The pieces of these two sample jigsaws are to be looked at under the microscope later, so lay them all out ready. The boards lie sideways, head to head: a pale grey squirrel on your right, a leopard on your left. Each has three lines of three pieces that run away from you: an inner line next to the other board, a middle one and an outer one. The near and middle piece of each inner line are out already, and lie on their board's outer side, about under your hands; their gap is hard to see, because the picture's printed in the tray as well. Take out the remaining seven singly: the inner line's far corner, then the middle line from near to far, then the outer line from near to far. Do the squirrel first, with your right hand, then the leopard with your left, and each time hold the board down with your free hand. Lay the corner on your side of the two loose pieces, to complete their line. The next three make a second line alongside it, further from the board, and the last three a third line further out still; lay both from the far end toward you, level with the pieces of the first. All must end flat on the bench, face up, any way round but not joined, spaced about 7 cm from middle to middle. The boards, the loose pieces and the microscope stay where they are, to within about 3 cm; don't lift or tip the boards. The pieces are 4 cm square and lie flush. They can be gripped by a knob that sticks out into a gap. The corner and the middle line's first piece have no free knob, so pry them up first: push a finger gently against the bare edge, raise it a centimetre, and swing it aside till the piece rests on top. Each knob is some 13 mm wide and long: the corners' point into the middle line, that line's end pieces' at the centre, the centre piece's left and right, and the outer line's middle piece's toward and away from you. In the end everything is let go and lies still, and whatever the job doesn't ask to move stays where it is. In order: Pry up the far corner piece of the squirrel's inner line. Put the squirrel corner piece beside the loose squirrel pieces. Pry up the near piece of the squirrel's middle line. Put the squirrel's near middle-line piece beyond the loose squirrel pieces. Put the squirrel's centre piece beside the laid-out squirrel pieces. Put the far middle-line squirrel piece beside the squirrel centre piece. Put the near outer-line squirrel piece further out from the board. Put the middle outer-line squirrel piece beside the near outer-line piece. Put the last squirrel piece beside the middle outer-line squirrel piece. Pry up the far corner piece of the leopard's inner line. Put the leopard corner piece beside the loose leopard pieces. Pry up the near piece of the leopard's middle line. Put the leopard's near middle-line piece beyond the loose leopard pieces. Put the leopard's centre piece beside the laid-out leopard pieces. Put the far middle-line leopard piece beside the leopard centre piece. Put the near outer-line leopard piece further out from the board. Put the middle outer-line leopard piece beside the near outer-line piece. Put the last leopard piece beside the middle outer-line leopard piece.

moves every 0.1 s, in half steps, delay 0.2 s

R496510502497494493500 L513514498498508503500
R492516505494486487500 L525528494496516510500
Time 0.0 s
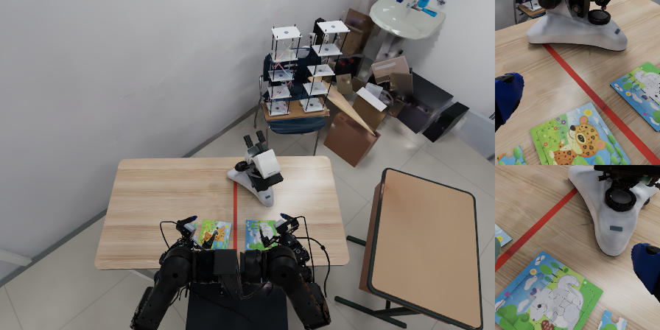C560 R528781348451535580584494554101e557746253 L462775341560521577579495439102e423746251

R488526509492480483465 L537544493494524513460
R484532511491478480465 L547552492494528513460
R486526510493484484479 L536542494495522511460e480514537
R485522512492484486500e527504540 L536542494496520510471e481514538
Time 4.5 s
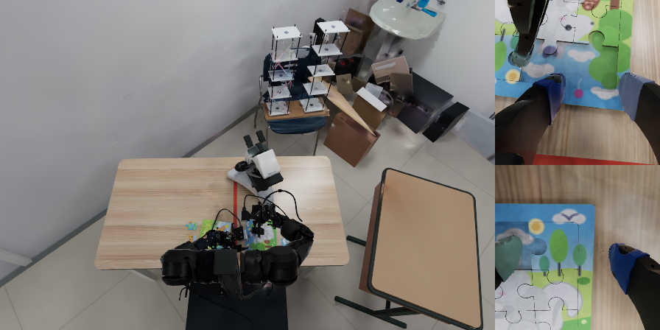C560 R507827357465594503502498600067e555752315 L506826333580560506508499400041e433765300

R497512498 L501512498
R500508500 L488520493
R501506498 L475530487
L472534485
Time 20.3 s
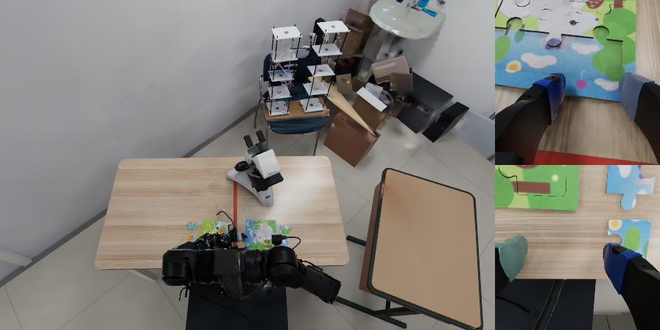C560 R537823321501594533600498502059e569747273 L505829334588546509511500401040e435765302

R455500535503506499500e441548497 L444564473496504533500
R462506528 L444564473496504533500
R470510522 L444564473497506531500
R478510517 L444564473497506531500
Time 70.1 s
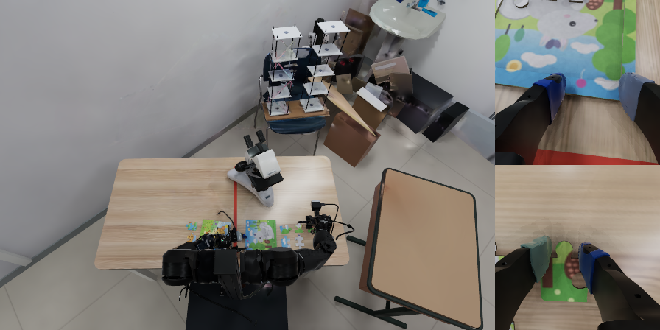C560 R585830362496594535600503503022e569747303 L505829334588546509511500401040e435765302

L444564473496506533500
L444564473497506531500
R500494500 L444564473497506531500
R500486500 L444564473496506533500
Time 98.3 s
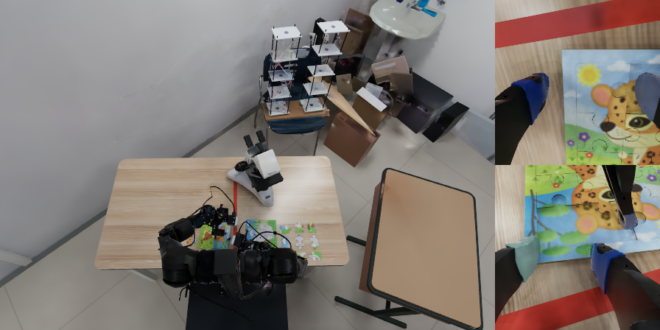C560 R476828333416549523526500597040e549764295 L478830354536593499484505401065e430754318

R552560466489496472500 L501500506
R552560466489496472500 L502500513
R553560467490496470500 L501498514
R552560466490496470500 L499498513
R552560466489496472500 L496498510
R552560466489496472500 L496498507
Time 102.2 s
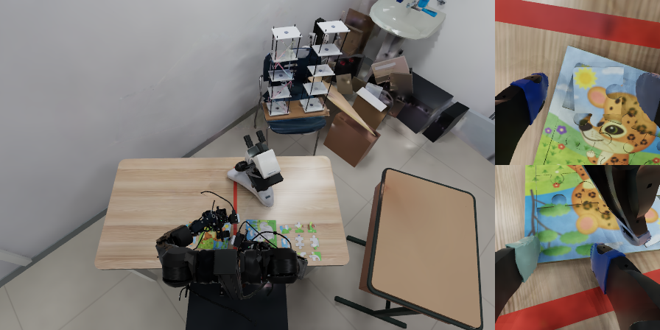C560 R476828333416549522526500597040e549764295 L479827353533594512516507402059e428758312

R552560466490496470500 L474496484491500495489
R553560467489496472500 L479498485491502495500
R552560466489496472500 L487498487493502496500
R552560466490496470500 L493498489494502494500
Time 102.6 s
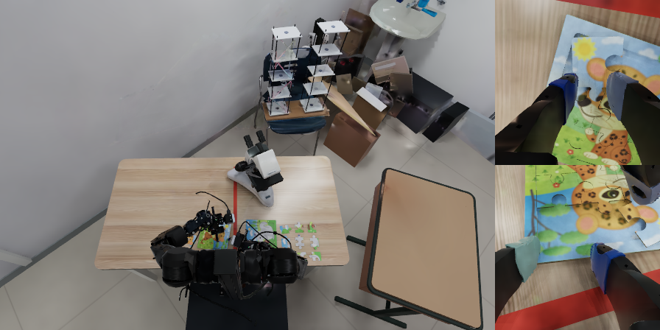C560 R476828333416549522526500597040e549764295 L472826351533594509517504401022e423756311

R552560466490496470500 L495498490494502494500
R552560466489496472500 L493500489494500494500
R552560466489496472500 L496500491496500495500
R552560466490496470500 L499506490496500495500e496494507
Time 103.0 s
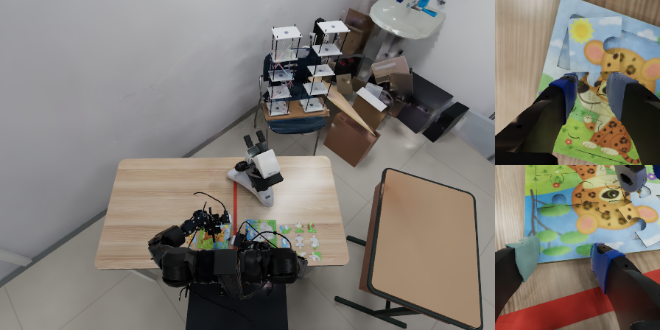C560 R476828333416549522526500597040e549764295 L470826351533594507516502401022e422755310

R552560466490496470500 L505510491496502495500e500496507
R552560466489496472500 L503508495
R552560466489496472500 L507500497
R552560466490496470500 L509496496
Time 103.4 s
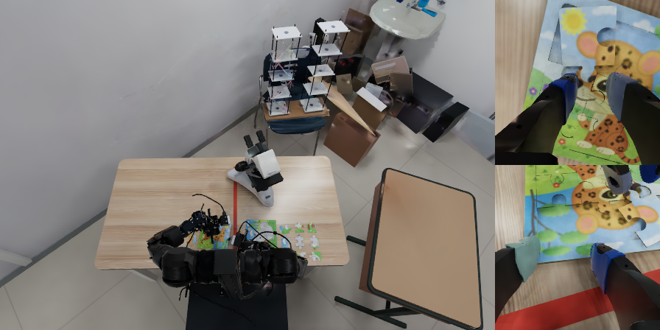C560 R476828333416549522526500597040e549764295 L469828349534594506516500401022e421754310

R552560466489496472500 L509496496
R552560466489496472500 L509496496
R552560466490496470500 L509496496
R552560466490496470500 L507498497
R552560466489496472500 L505498496
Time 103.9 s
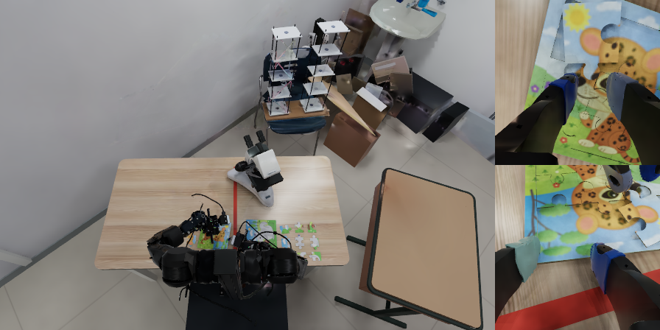C560 R476828333416549522526500597040e549764295 L468828349534594506517500401022e421754310

R552560466489496472500 L504498498
R552560466490496470500
R552560466490496470500
R552560466489496472500
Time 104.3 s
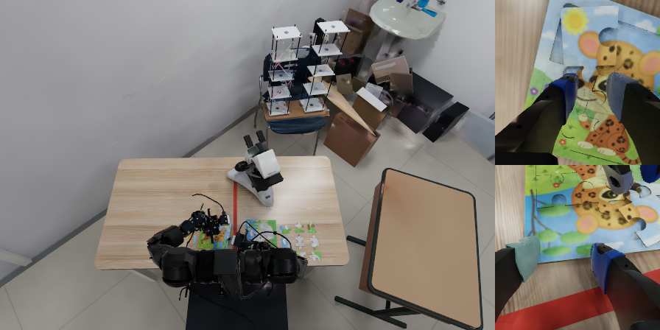C560 R476828333416549522526500597040e549764295 L469828349535594506516500401022e421754310

R552560466489496472500 L502508501500496500500
R552560466489496472500 L502516501500492500500
R552560466490496470500 L501514503
R552560466490496470500 L498514499
R552560466489496472500 L497510501
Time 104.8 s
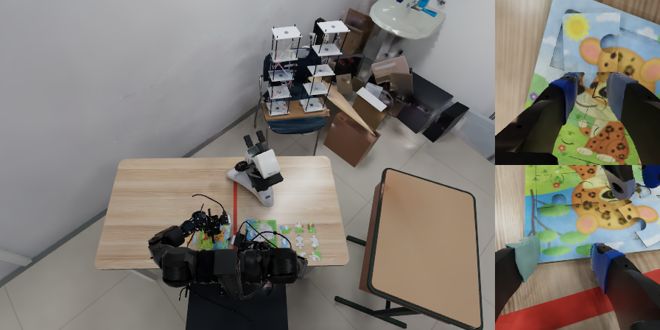C560 R476828333416549522526500597040e549764295 L470829349536593506518499402022e422755311

R552560466489496472500 L496508500
R552560466489496472500 L494508499501500503485
R552560466490496470500 L494508499501500503485
R552560466491496473500 L497506498499500502493
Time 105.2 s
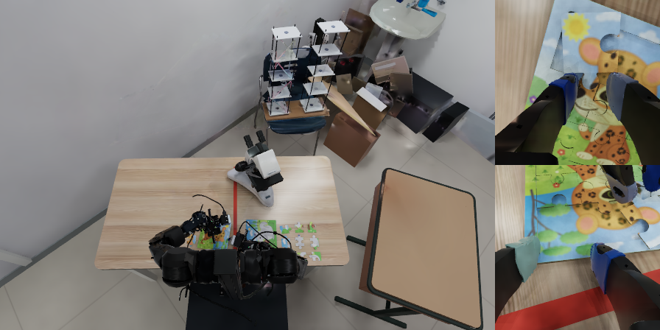C560 R476828333416549522526500597040e549764295 L470830350536593506519499402018e422755311

R552560466489496472500 L497506498
R552560466490496470500 L499498497
R552560466490496470500 L501490498
R552560466490496470500 L501476498499500502505
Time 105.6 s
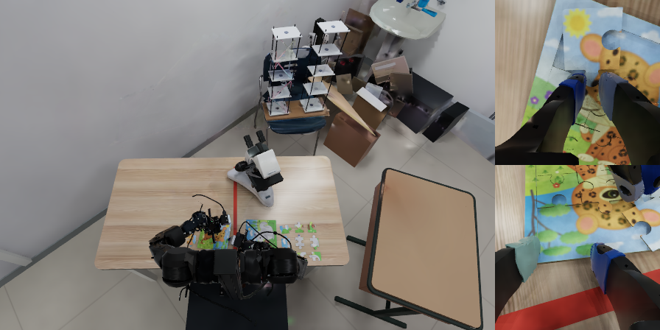C560 R476828333415548523526500597040e549764295 L470830350536593507519500402011e422755311

R552560466490496470500 L503462502
R552560466490496470500 L501472506
R553560467490496470500 L500488507
R552560466490496470500 L500494507
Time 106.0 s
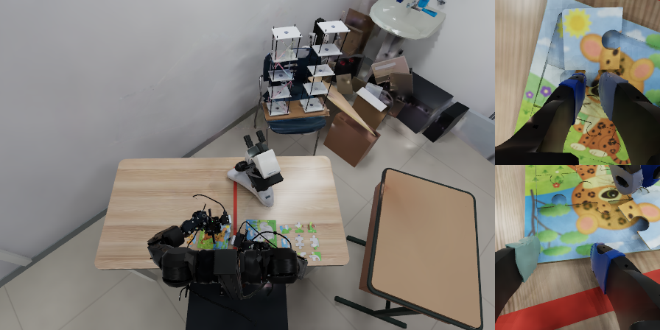C560 R476828333415548522526500597040e549764295 L471826348535594505518498402011e421754310

R552560466490496470500 L499494506
R552560466489496472500 L499494506
R552560466489496472500 L499494506
R552560466490496470500 L501496506
R552560466490496470500
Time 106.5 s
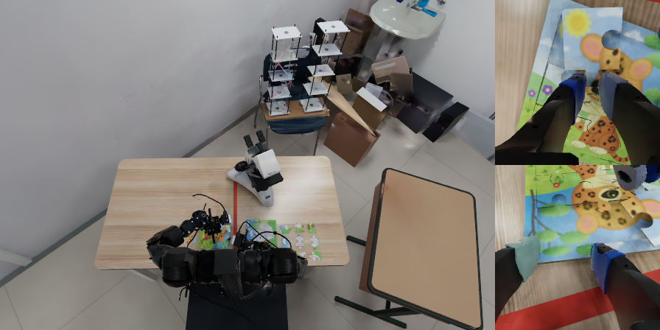C560 R476828333416549522526500597040e549764295 L471825349535593505518498402011e421754310

R552560466489496472500
R552560466489496472500
R552560466490496470500
R552560466490496470500 L494498494500490500500
R552560466489496472500 L487494487500480500500
R552560466489496472500 L475494473500472500500
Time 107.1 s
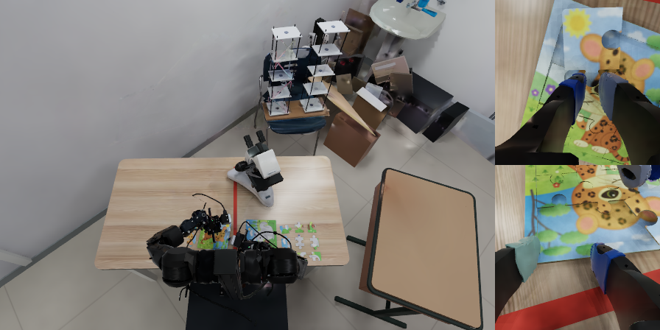C560 R476828333416549522526500597040e549764295 L471824350535593507522500402011e419754309

R552560466490496470500 L470496461498468499500
R552560466490496470500 L468496457498466499500
R552560466489496472500 L468496457497464501500
R552560466489496472500 L466498456497464501500
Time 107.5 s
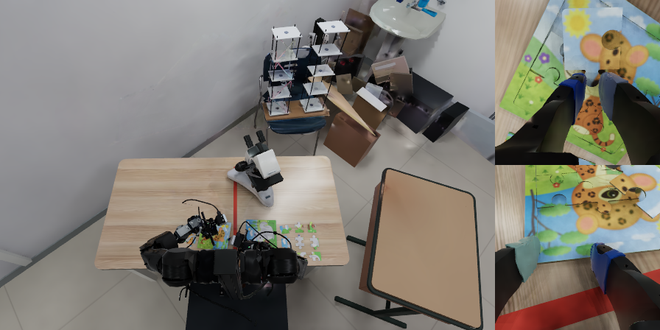C560 R476828333416549522526500597040e549764295 L466823345533593515541500409011e415753303

R552560466490496470500 L466500456498466499500
R552560466490496470500 L466500456498466499500
R552560466489496472500 L468500457498464499500
R552560466489496472500 L468502457498464499500
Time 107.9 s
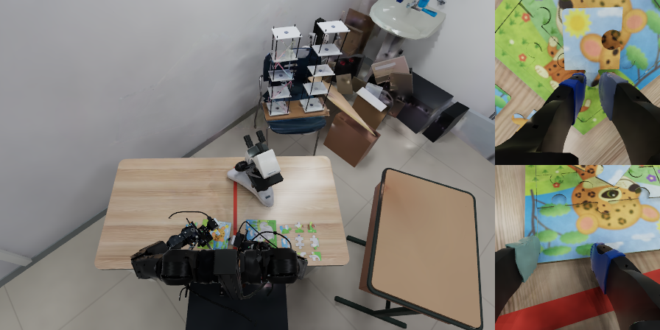C560 R476828333416549522526500597040e549764295 L458823338528593523564500423011e410750295

R552560466490496470500 L466502456498466499500
R552560466490496470500 L466502456500466500500
R552560466489496472500 L465502457499464502500
R552560466489496472500 L466504456497464501500
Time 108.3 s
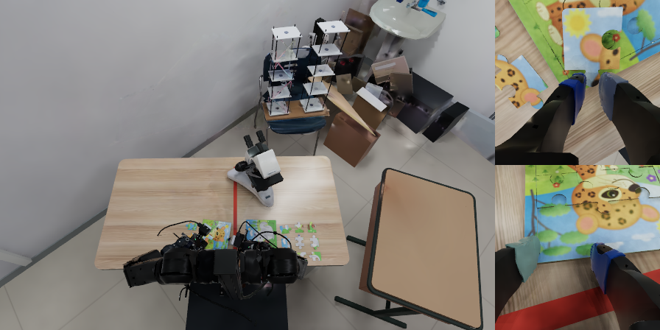C560 R476828333416549522526500597040e549764295 L451822330520593530584500445011e406745286

R552560466490496470500 L465504457498464499500
R552560466490496470500 L465510455498466499500e498488457
R552560466489496472500 L465514457497466501500e504494455
R552560466489496472500 L478510470497478501500
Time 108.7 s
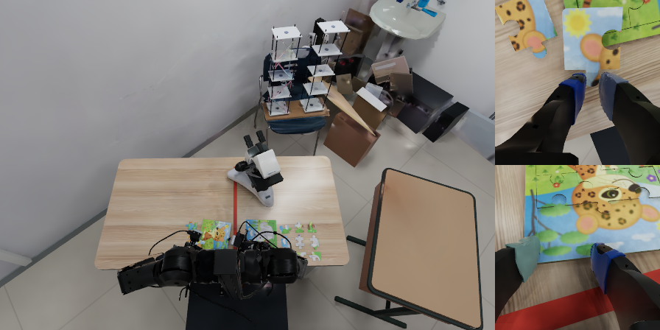C560 R476828333416549522526500597040e549764295 L443823322512593534595499469011e404742280

R552560466489496472500 L485512474500482500500
R552560466490496470500 L480514476500476500500
R552560466490496470500 L478516470497476501500
R552560466489496472500 L487508483499488502500
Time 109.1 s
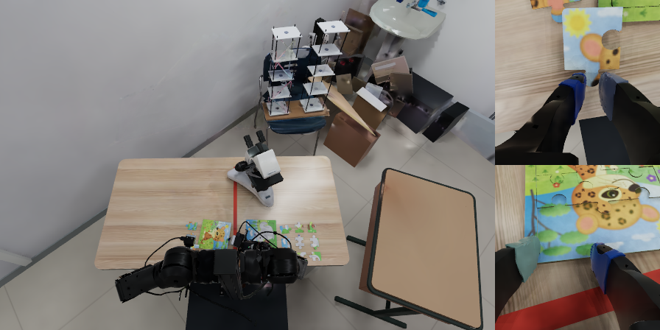C560 R476828333416549522526500597040e549764295 L440825318507593536599499483011e405741275

R552560466489496472500 L492510486498492499500e513506475
R552560466490496470500 L491512488498488499500e516510470
R552560466490496470500 L492514483497488501500
R552560466489496472500 L492512486499492502500
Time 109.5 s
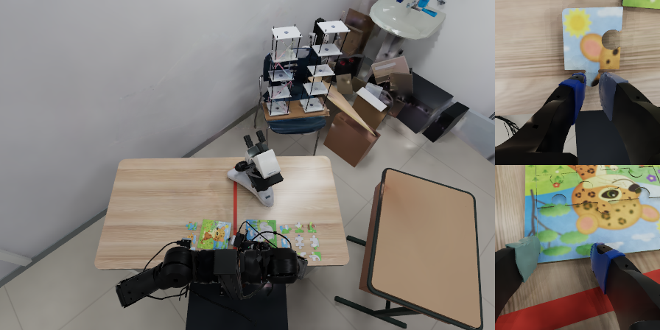C560 R476828333416549522526500597040e549764295 L437826316503593536600499495011e406742272

R552560466489496472500 L496514491
R552560466489496472500 L497516493
R552560466490496470500 L500512496
R552560466490496470500 L501508498e515510483
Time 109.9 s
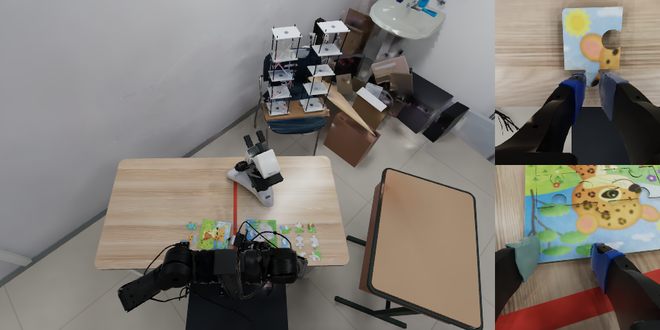C560 R476828333416549522526500597040e549764295 L436829314500594535600500500011e408743269

R552560466489496472500 L504504500501502498514e514508481
R552560466489496472500 L500504496498498499510
R552560466490496470500 L500502493498500499505
R552560466489496472500 L500502496
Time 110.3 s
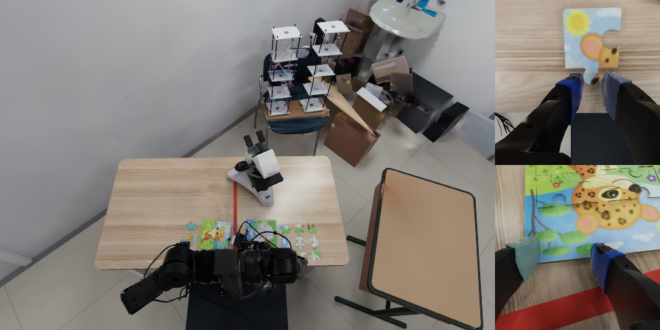C560 R476828333416549522526500597040e549764295 L436830315500593536600499500018e410745267

R552560466489496472500 L501502494
R552560466490496470500 L500502496
R552560466490496470500
R552560466489496472500
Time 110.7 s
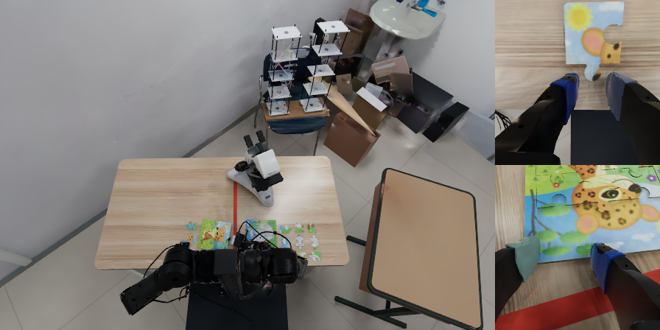C560 R476828333416549522526500597040e549764295 L436830314501593536600499500021e410745266

R552560466489496472500
R552560466490496470500
R552560466489496472500 L500492500
R552560466489496472500 L500484500
R552560466490496470500 L518464513499504502500
R552560466490496470500 L531448526500506504500
R552560466489496472500 L552460541503508502538e518526502
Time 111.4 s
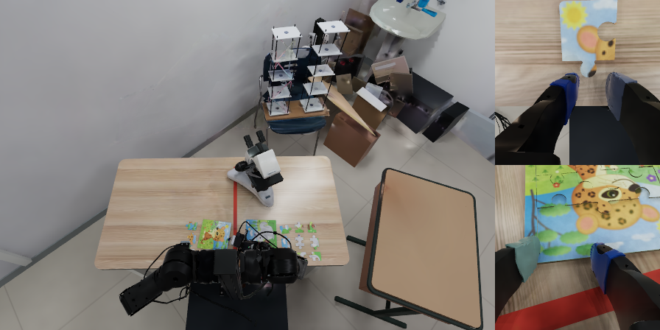C560 R476828333416549522526500597040e549764295 L437828313501594535600499499021e410745266

R552560466489496472500 L562480545503510502538e536548503
R552560466490496470500 L560492539503506499524
R552560466489496472500 L555494544502506501506
R552560466489496472500 L553498540501506503500
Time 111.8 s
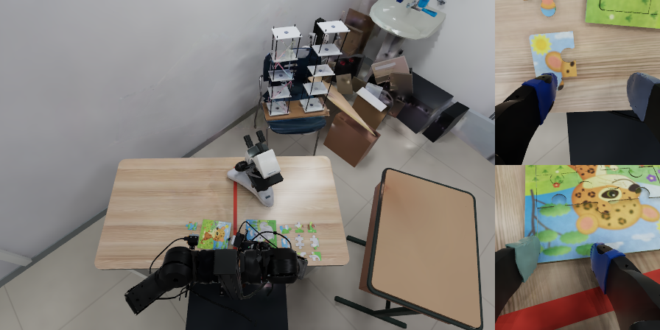C560 R476828333416549522526500597040e549764295 L446822320500594535600502493055e413749268

R552560466489496472500 L547500538502506501500e548544511
R552560466490496470500 L534502525500506500500e547534496
R552560466490496470500 L524508517
R552560466489496472500 L518512513499502502500
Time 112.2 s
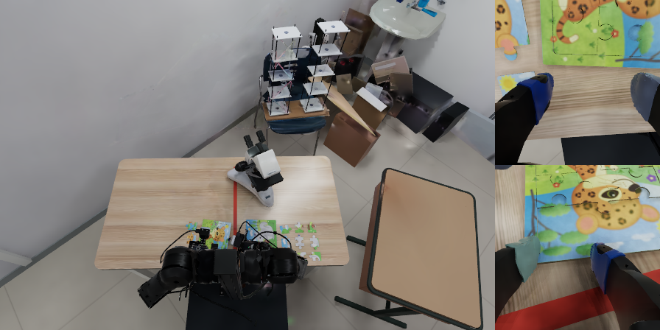C560 R476828333416549522526500597040e549764295 L457822327501593536599503487058e420758272

R552560466489496472500 L516510517
R552560466490496470500 L516508512502504501500e536518492
R552560466489496472500 L513508510e540516485
R552560466489496472500 L509508501
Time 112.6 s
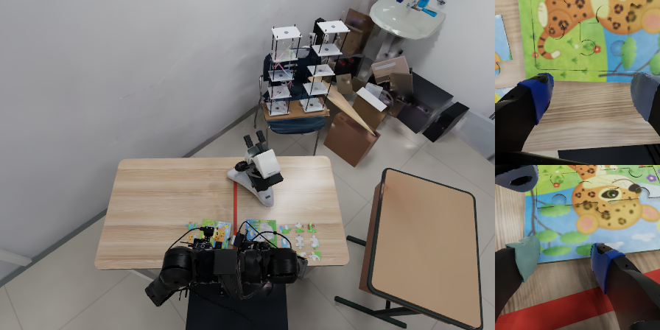C560 R476828333416549522526500597040e549764295 L460824330501593536599504485058e425761273

R552560466490496470500 L501510498
R552560466490496470500 L497514501
R552560466489496472500 L499516502e526506488
R552560466489496472500 L500508500e523506489
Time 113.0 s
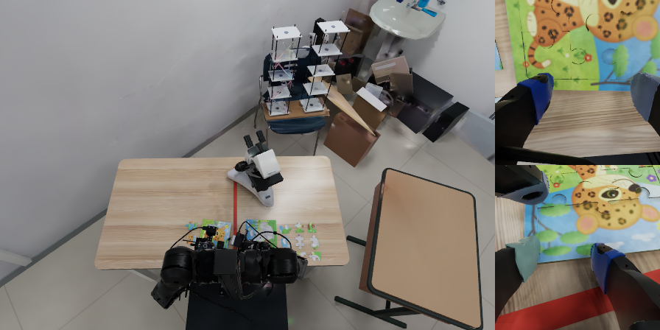C560 R476828333416549522526500597040e549764295 L462826331501593536599505485058e430763271

R552560466490496470500 L502504497
R552560466489496472500
R552560466489496472500
R552560466490496470500
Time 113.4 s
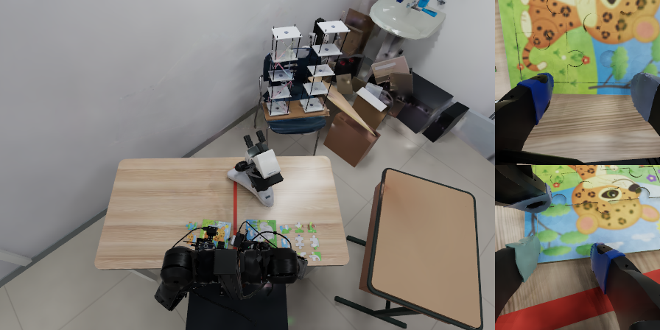C560 R476828333416549522526500597040e549764295 L462827331502593536599504485058e433764270

R552560466490496470500
R552560466489496472500
R552560466489496472500
R552560466489496472500 L494504501
R552560466490496470500 L490508501
R552560466489496472500 L491508499
R552560466489496472500 L494508499
R552560466490496470500 L498510499e517504492
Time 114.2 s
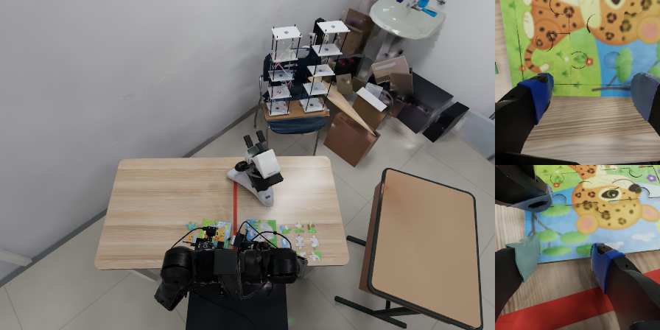C560 R476828333416549522526500597040e549764295 L461828331501593537599505485058e434764269

R552560466490496470500 L498508499e520504491
R552560466489496472500 L502506497
R552560466489496472500
R552560466490496470500
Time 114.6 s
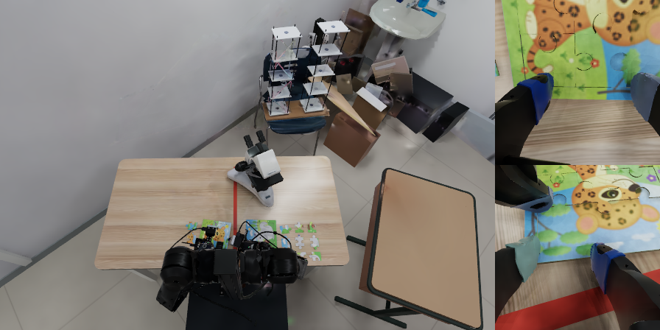C560 R476828333416549522526500597040e549764295 L460830331501593537599505485058e435764269

R552560466490496470500
R552560466489496472500
R552560466489496472500
R552560466490496470500
R552560466489496472500
R552560466489496472500
R552560466490496470500
R552560466489496472500
R552560466489496472500 L493502500
R552560466490496470500 L487502502
R552560466490496470500 L487502502
R552560466489496472500 L485502502
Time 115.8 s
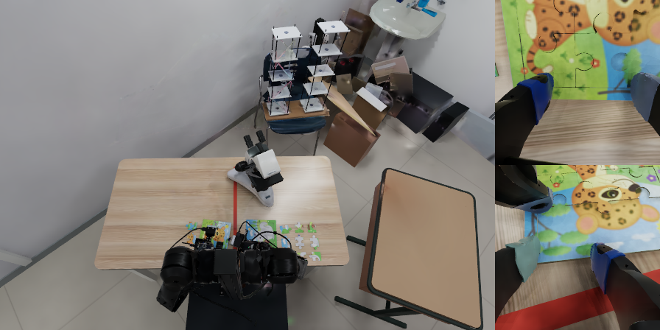C560 R476828333416549522526500597040e549764295 L460830331502593536599504485058e435764269

R552560466489496472500 L481504500
R552560466489496472500 L483502501
R552560466489496472500 L487502499
R552560466490496470500 L488502500
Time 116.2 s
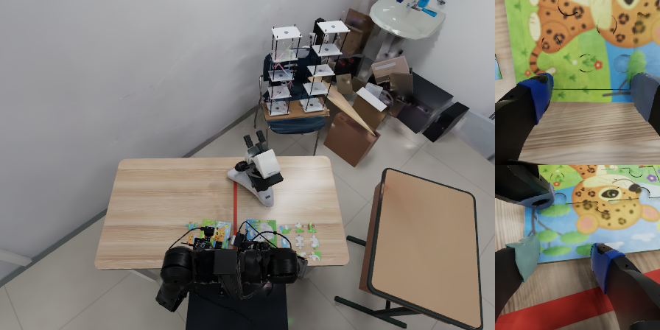C560 R476828333416549522526500597040e549764295 L459830332503593537599503484058e435764269

R552560466490496470500 L488502500
R552560466489496472500 L488502500
R552560466489496472500 L488502500
R552560466490496470500 L488502500
R552560466489496472500 L488502500
R552560466491496473500 L490502501
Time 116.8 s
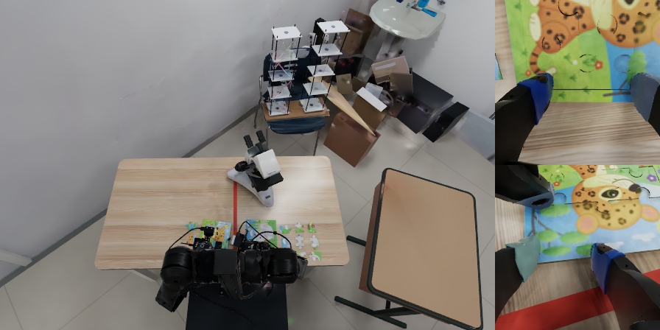C560 R476828333416549522526500597040e549764295 L459830332504593537599502484058e434764269

R552560466490496470500 L488502500
R552560466490496470500 L486500501
R552560466490496470500 L486500501
R552560466489496472500 L486502501
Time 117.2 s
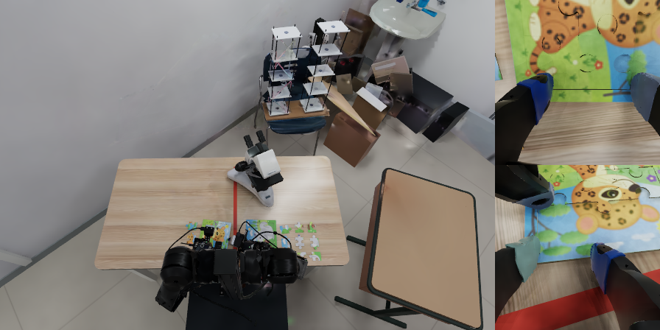C560 R476828333415548522526500597040e549764295 L459830332504593537599502484058e434764269

R552560466489496472500 L487502502
R552560466490496470500 L487502502
R552560466490496470500 L486502501500496504500
R552560466489496472500 L487502502
R552560466489496472500 L487502502
R552560466490496470500 L487500502
R552560466490496470500 L486500501
R552560466489496472500 L483500501
R552560466489496472500 L483500501
R553560467490496470500 L485500502
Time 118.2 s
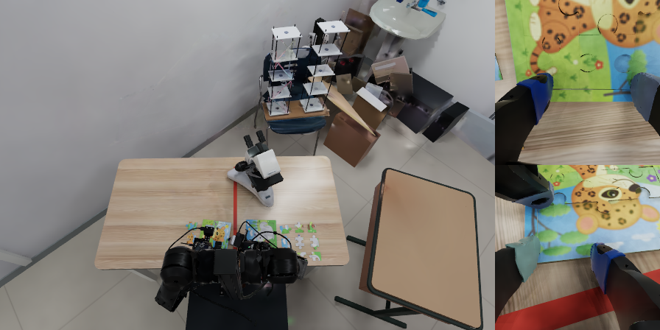C560 R476828333416549522526500597040e549764295 L459830332505593537599502484059e434764269

R552560466490496470500 L485500502500498504500
R552560466489496472500 L483500501
R552560466489496472500 L483500501500498504500
R552560466490496470500 L485500502500496507500
R552560466490496470500 L485500502500496507500
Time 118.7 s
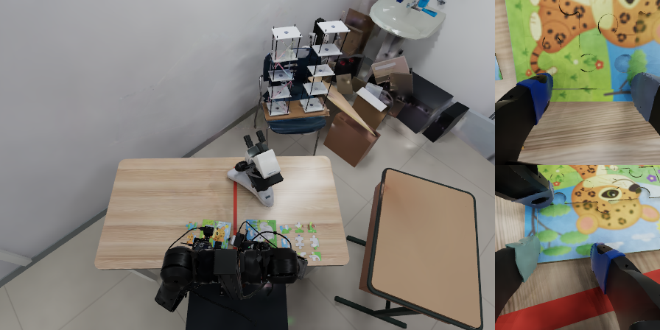C560 R476828333416549522526500597040e549764295 L459830332505593536599501484059e434764269

R552560466489496472500 L485500502501496506500
R552560466489496472500 L485500502
R552560466490496470500 L485500502501498506500
R552560466490496470500 L487500506500498504500
